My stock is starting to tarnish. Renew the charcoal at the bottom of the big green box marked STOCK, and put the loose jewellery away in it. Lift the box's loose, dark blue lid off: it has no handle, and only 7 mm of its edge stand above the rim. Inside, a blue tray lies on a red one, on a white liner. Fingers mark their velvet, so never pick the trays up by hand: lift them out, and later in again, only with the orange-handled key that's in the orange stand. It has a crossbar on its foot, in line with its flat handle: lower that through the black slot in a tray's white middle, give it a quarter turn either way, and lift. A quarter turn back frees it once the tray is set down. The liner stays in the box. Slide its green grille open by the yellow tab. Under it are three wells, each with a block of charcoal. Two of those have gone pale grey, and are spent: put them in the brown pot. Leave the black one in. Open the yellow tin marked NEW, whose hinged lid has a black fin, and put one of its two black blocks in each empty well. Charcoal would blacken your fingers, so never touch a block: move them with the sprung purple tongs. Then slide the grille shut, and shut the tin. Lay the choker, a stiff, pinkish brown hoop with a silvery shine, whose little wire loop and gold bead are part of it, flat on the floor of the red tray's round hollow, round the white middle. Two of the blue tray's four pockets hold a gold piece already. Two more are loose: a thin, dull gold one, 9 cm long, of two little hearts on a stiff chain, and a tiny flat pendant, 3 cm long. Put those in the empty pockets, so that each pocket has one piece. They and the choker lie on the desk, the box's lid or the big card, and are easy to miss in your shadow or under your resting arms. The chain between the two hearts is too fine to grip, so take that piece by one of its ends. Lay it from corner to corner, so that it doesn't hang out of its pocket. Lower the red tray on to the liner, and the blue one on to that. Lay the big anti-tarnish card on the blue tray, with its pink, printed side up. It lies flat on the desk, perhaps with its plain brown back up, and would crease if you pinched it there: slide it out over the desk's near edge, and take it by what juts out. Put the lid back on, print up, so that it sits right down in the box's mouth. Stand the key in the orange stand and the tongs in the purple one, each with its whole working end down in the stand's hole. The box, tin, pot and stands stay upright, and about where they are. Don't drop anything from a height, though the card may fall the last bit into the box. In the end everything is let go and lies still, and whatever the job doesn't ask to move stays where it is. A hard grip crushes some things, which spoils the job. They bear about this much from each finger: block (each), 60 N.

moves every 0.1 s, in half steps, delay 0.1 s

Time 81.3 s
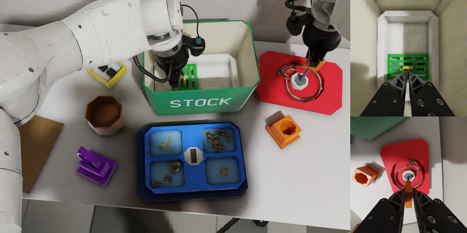C567 R589672359515599494537500593013e577582290 L504687357521598501506500400000e442596301

L536514504
L544502505
L544500503
L546500503
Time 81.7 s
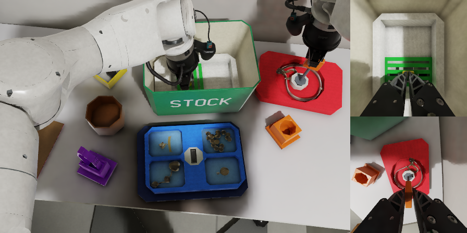C567 R589672359515599494537500593013e577582290 L511690357520598501506500400000e449599302

L548500503
L546500503
L544500503
L524500502
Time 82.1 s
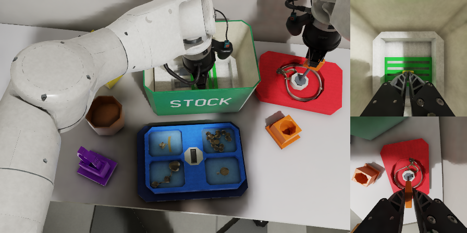C567 R589672359515599494537500593013e577582290 L521690358520598501506500400000e458601302

L506500502
hold
hold
hold
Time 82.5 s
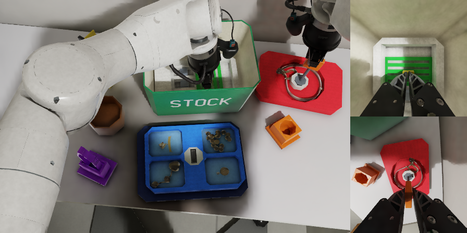C567 R589672359515599494537500593013e577582290 L523690358520598501506500400000e460600301

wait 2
L490478495502506500514
L479454491502510500507
L471420484504532502516
L466404468506552504512
L460398467508558503524
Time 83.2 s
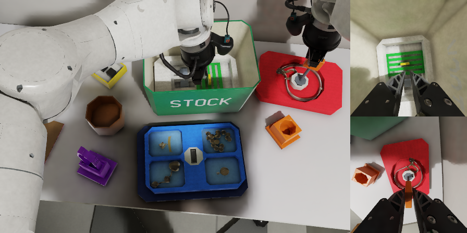C567 R589672359515599494537500593013e577582290 L518679355520598499490501401014e452592302

L459402463506558506518
L455408461506556506526
L451416461506556504518e439452482
L443434454506556506517e432464476
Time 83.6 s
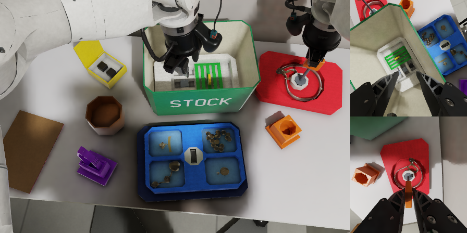C567 R589672359515599494537500593013e577582290 L508659348516599496450505414047e439577300

L440446446506556504509
L432464438506558504505
L424480435506558504500
L417496427506558506500
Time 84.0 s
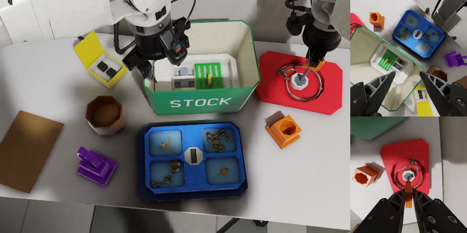C567 R589672359515599494537500593013e577582290 L494649337512599495419507442059e423571293

L415502427506556506500
L419516427504556506500
L423526433504556504500
L430544437504558504500e440514446
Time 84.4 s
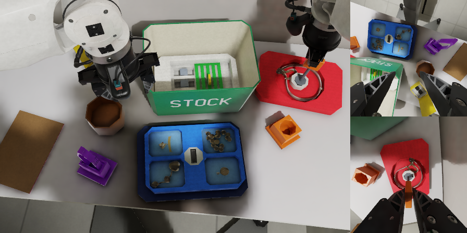C567 R589672359515599494537500593013e577582290 L476650324506600496402505480059e407572283

L436558442506556504500e447522449
L442572444504556504500
L446582443502556504500
L455576449502548504500
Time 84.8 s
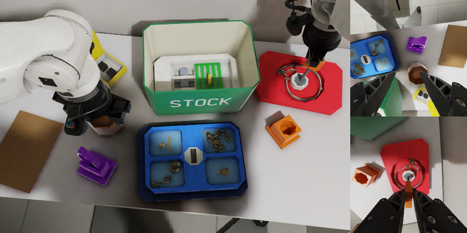C567 R589672359515599494537500593013e577582290 L462663314502600499403502523059e396577272

L463564456502540502500
L482534473500522500500
L499512486
L504500498
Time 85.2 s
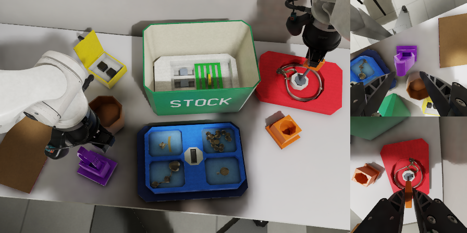C567 R589672359515599494537500593013e577582290 L455674307500600500410500544059e391584266

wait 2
L497506482
L490510465500498500500
L487516453
L487520455498498500500
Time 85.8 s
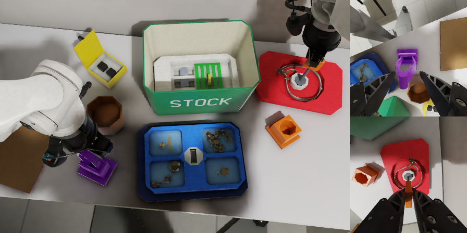C567 R589672359515599494537500593013e577582290 L454675303500600501410500543059e389585263

L492522470
L497522486
L500522494
L500522496
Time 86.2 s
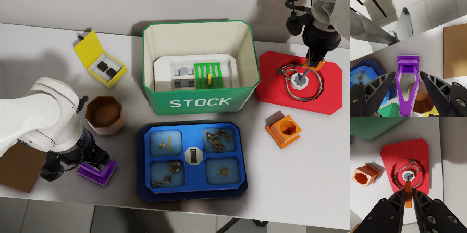C567 R589672359515599494537500593013e577582290 L453679298500600500410500543059e387587260

L500514498500498500480
L498506498500498500480
L498502498500500500488
hold
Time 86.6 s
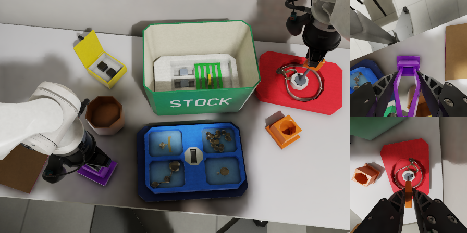C567 R589672359515599494537500593013e577582290 L453681298500600500409500542042e387588260

hold
hold
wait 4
L500480498
L500458498
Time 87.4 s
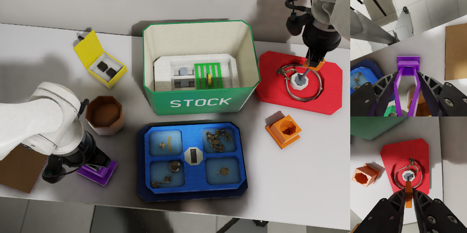C567 R589672359515599494537500593013e577582290 L452680297500600499409501542041e387588259

L502444506
L503442508
L509436517502498500500
L518428525502496500500
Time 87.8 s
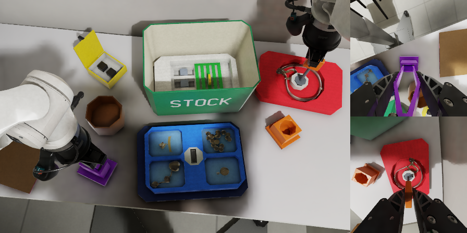C567 R589672359515599494537500593013e577582290 L453670297500600498409501542041e387585258

L529408544504492502500
L540394555506486502500
L547390567506484500500
L549394567504484500500
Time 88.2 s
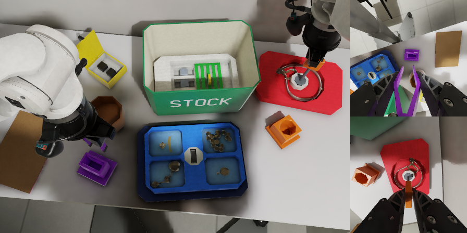C567 R589672359515599494537500593013e577582290 L460652304500600498406501535041e392576265

L559412580504484502500
L570428590504484500500
L579456597504484500500e596436564
L583476603504484500500e606448563
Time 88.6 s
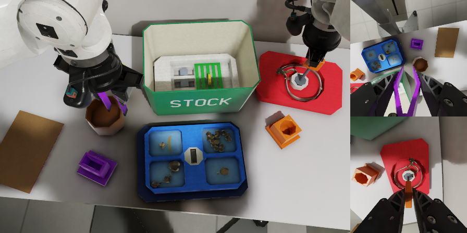C567 R589672359515599494537500593013e577582290 L474636319500600499403500525041e406563278

L581500599502482500500
L583516599502480500500
L576544585500482500500
L567562576500484498500
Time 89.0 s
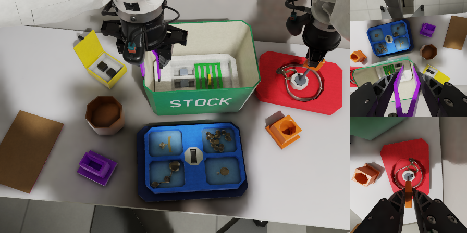C567 R589672359515599494537500593013e577582290 L491638338499600500401499514041e428560291

L548586561500484498500
L539596550502484500500
L535602542500484500500
L537602540500486500500
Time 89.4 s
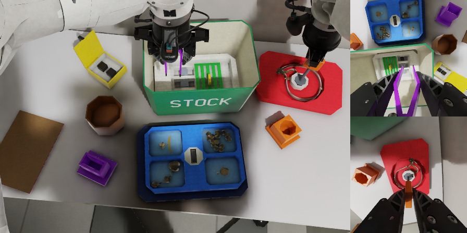C567 R589672359515599494537500593013e577582290 L502657350500600500400500503041e443571299

L529592538500486500500
L528580534500488500500
L514540523502492500500
L503508510e500516502
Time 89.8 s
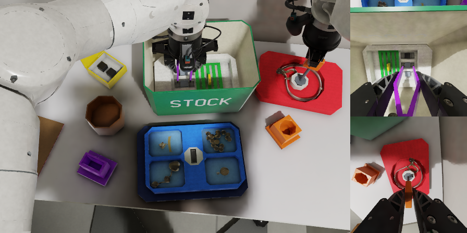C567 R589672359515599494537500593013e577582290 L508675356499600499400499495041e455583302

L501494508e494506500
L504496502
L502496502
L502496502
